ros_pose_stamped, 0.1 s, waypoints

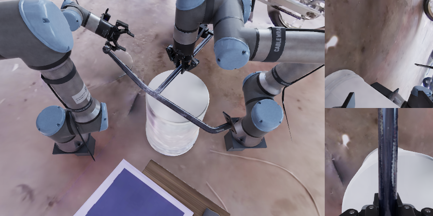R 173 -82 494, 1 -1 -100, -65 -76 0, 24. L 432 145 380, -13 -82 -56, 26 -57 78, 87. Camera -310 15 1104, 45 -3 -89, -3 -100 1
right_pose: {position: {x: 0.1726, y: -0.0818, z: 0.4938}, orientation: {x: 0.939, y: -0.343, z: 0.004, w: 0.002}}
right_gripper: {position: 0.0238}
left_pose: {position: {x: 0.4316, y: 0.1446, z: 0.3800}, orientation: {x: 0.878, y: 0.085, z: -0.116, w: 0.457}}
left_gripper: {position: 0.0873}

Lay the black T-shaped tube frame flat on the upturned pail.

right_pose: {position: {x: 0.1712, y: -0.0801, z: 0.4865}, orientation: {x: 0.937, y: -0.349, z: 0.002, w: 0.001}}
right_gripper: {position: 0.0000}
left_pose: {position: {x: 0.4307, y: 0.1444, z: 0.3792}, orientation: {x: 0.877, y: 0.089, z: -0.117, w: 0.458}}
left_gripper: {position: 0.0872}
